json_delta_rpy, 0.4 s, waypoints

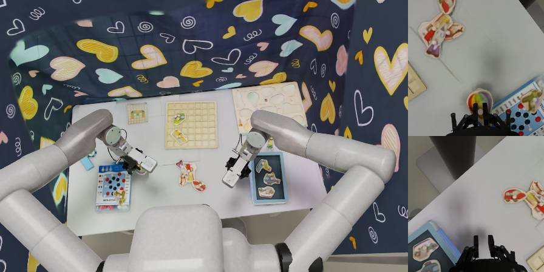R 297 -156 91, -27 30 -92, 64 77 6, 18. L 371 195 76, -18 -21 -96, -80 60 3, 9. Camera 27 -40 1206, 36 -2 -93, -9 -100 -2

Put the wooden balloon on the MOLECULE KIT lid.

{"right": {"position": {"x": 0.8, "y": 82.4, "z": -1.1}, "rotation": {"roll": 1.9, "pitch": -2.9, "yaw": -16.8}, "grip": 0.26}, "left": {"position": {"x": 5.7, "y": 118.2, "z": -7.7}, "rotation": {"roll": -5.0, "pitch": 1.8, "yaw": -19.5}, "grip": 0.00}}
